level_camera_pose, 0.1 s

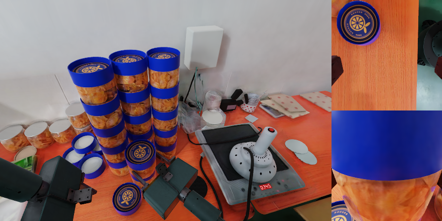R -62 460 284, -75 7 66, 66 1 75, 86. L -194 447 146, 34 94 8, 24 0 -97, 86. Base. Camera 596, 0 64 77, 100 0 0
R485615321425507566566501575086 L452612287534594508524500403086 B500500500

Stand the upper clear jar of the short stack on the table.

R485615321425507565566501575069
